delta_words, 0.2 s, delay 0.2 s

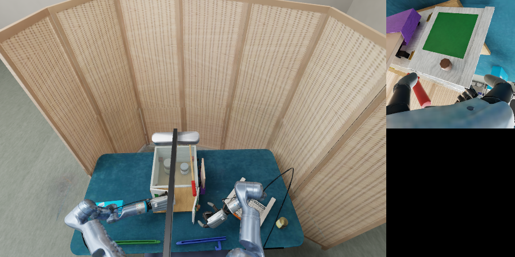R 69 1084 397, -60 51 62, -52 34 -79, 94, tips 8 76 137, 1 157 143, -13 85 74, -31 81 76, -47 82 64. L -150 1116 497, 12 65 75, 99 -5 -11, 20, tips -14 93 110, 2 113 145, 13 71 73, 29 75 69, 47 77 66. Camera 1283, 1 73 69, 100 -1 0

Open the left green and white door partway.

R left 4 up 12 near 5 tipnear 12 cw 13 tipleft 2 open 6t500500500i500500500 L left 13 near 24 tipnear 2 cw 15 tipleft 1 close 18i500500500
